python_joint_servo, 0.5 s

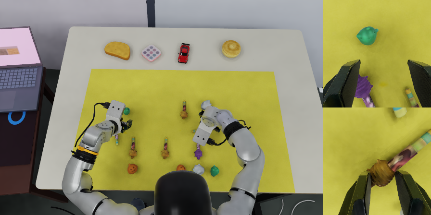R joints -88 -43 89 39 -14 -31 62, 356 -147 16, 14 -9 -99, 50 87 -1, 27. L joints -56 62 -30 6 -76 62 4, 370 175 70, 58 -28 -76, -37 -93 6, 53. Camera -10 42 972, 43 -1 -90, -2 -100 0
right.servo_j([-1.537, -0.752, 1.554, 0.685, -0.238, -0.536, 1.076])
right.gripper.move(0.027)
left.servo_j([-0.974, 1.079, -0.517, 0.103, -1.329, 1.088, 0.067])
left.gripper.move(0.053)

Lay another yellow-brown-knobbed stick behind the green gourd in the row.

right.servo_j([-1.538, -0.750, 1.554, 0.688, -0.238, -0.536, 1.076])
right.gripper.move(0.000)
left.servo_j([-1.143, 0.936, -0.576, 0.368, -1.251, 1.128, 0.097])
left.gripper.move(0.054)
